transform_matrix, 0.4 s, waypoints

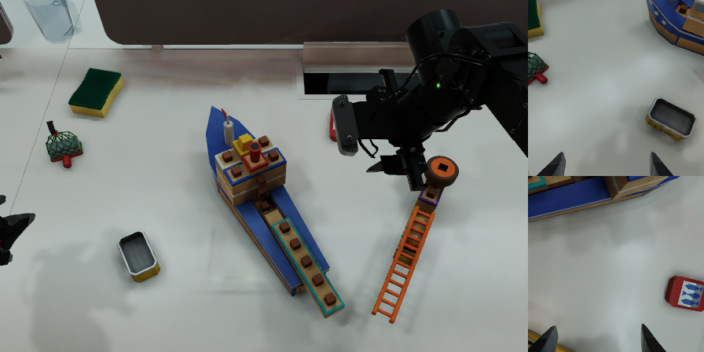R 431 -149 165, 19 35 -92, 95 17 26, 52. L 305 321 187, 67 -38 -64, -49 -87 0, 51. Camera -3 -8 719, 57 2 -82, 3 -100 0
right matrix: -0.245 0.952 0.186 0.431 0.920 0.168 0.354 -0.149 0.306 0.258 -0.916 0.165; gripper: 0.052
left matrix: 0.561 -0.487 0.670 0.305 -0.308 -0.874 -0.377 0.321 0.768 0.005 -0.640 0.187; gripper: 0.051

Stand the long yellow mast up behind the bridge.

right matrix: -0.620 0.783 0.046 0.428 0.774 0.600 0.202 -0.206 0.131 0.161 -0.978 0.145
left matrix: 0.561 -0.487 0.670 0.305 -0.309 -0.874 -0.376 0.322 0.768 0.004 -0.640 0.187; gripper: 0.052
